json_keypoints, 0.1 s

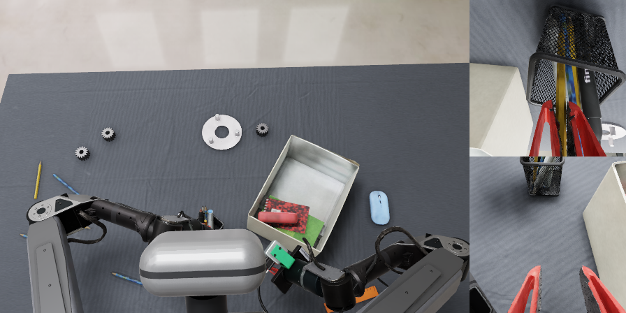R 207 -151 178, 43 48 -76, 75 -66 1, 30. L 323 28 132, 30 -31 -90, 54 83 -11, 6. Camera 27 -46 1208, 43 -2 -90, -5 -100 0
{"right": {"points": [155.4, -208.5, 269.1, 188.3, -134.2, 177.3, 226.0, -167.3, 177.7]}, "left": {"points": [287.3, 65.3, 240.0, 329.9, 38.8, 130.2, 315.6, 16.9, 133.1]}}

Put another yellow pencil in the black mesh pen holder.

{"right": {"points": [155.5, -208.3, 269.1, 188.4, -134.1, 177.2, 226.1, -167.3, 177.6]}, "left": {"points": [289.6, 67.8, 236.5, 336.5, 49.0, 125.6, 314.2, 13.9, 130.0]}}
